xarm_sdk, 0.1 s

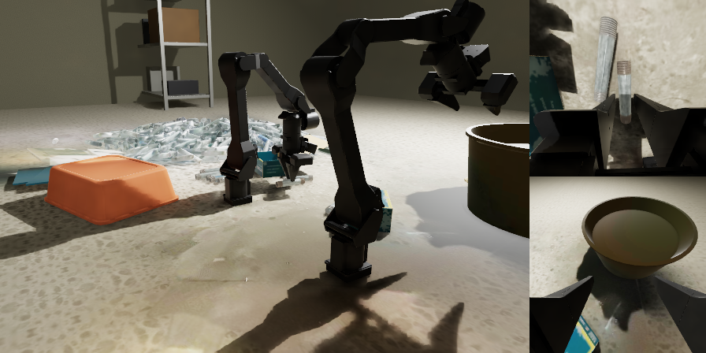R 351 -222 289, 76 1 -65, 2 -100 0, 86. L 220 283 29, 0 1 -100, -16 -99 -1, 26. Camera -483 -732 389, 49 82 -28, 86 -51 0
right.set_servo_cartesian([351.0, -221.8, 288.9, -180.0, -49.5, 1.0])
right.set_gripper_position(850)
left.set_servo_cartesian([219.6, 282.7, 29.3, -179.4, 0.0, -8.9])
left.set_gripper_position(261)

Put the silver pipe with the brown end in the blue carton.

right.set_servo_cartesian([351.0, -221.8, 289.0, -179.9, -49.5, 1.0])
left.set_servo_cartesian([219.7, 282.2, 18.0, -179.6, 0.0, -8.4])
left.set_gripper_position(279)
